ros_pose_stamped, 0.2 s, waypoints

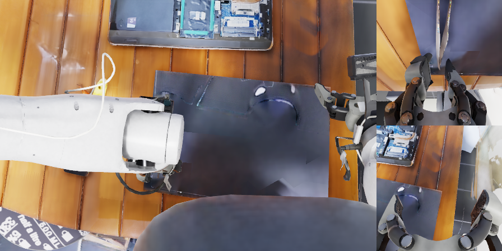R 463 -240 150, 82 12 -56, 16 -99 3, 121. L 301 104 16, -6 0 -100, -5 -100 0, 20. Camera 171 37 953, 23 1 -97, 6 -100 0
right_pose: {position: {x: 0.4627, y: -0.2398, z: 0.1503}, orientation: {x: -0.879, y: -0.078, z: -0.470, w: 0.027}}
right_gripper: {position: 0.1206}
left_pose: {position: {x: 0.3007, y: 0.1044, z: 0.0164}, orientation: {x: -0.999, y: 0.026, z: 0.031, w: 0.000}}
left_gripper: {position: 0.0204}

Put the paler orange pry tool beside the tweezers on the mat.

left_pose: {position: {x: 0.3008, y: 0.1051, z: 0.0228}, orientation: {x: -0.999, y: 0.026, z: 0.030, w: 0.001}}
left_gripper: {position: 0.0214}
